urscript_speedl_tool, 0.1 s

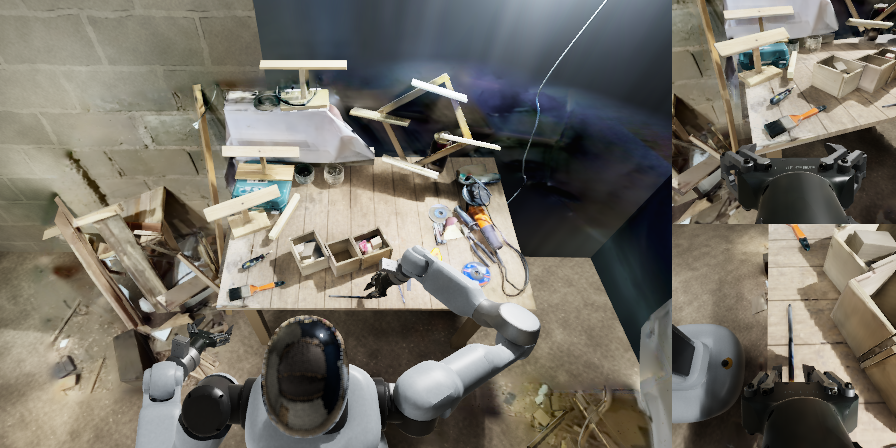R 107 1331 593, -50 86 2, 4 0 100, 30. L -395 1239 456, 21 58 79, 96 2 -27, 102. Camera 1369, 0 83 56, 100 0 0

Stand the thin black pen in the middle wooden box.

speedl(in_tool([-0.016, 0.001, 0.021, 0.00, 0.00, 0.00]), a=5) # right
rq_move(179) # right
speedl(in_tool([0.000, 0.000, 0.000, 0.00, 0.00, 0.00]), a=5) # left
rq_move(0) # left
